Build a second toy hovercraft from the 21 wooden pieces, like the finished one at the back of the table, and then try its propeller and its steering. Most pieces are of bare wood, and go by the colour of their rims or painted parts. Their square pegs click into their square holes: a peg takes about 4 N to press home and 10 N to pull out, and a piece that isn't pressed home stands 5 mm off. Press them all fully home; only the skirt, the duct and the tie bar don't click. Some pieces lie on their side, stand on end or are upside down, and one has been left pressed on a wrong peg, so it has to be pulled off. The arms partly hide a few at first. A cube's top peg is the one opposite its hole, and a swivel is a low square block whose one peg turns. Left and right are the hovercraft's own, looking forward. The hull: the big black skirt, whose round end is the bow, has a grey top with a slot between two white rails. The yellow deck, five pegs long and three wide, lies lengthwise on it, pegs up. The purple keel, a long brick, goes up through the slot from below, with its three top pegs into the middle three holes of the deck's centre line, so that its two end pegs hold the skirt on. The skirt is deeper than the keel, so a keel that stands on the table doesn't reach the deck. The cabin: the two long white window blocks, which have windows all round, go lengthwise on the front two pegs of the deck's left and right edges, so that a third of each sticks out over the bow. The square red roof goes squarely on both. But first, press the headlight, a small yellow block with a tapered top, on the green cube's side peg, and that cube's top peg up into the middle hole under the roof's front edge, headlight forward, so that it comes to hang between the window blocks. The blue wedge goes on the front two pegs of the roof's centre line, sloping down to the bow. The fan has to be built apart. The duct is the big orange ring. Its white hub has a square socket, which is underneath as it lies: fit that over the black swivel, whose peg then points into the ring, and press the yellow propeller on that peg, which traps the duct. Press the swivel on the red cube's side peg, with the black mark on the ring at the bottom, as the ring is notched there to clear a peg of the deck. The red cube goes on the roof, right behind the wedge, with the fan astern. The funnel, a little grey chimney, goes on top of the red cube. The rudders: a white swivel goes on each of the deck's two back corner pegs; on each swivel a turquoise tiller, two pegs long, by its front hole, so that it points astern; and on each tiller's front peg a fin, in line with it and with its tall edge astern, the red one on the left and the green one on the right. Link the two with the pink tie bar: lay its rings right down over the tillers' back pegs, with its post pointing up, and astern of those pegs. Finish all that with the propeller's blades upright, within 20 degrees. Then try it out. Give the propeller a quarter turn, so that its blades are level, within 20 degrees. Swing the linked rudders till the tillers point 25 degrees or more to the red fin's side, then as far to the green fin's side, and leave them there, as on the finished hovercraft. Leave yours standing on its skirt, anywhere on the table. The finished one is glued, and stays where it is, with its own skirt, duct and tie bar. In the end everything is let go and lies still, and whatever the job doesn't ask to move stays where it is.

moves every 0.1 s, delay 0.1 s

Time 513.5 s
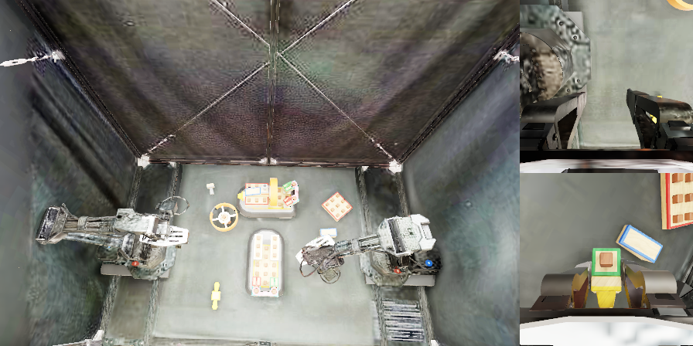C564 R557794315525587542580457541031 L423759305501600500400501503045

R488492516513497520490
R488492514512496520490
R486491510510495520490
R485490507508494521490
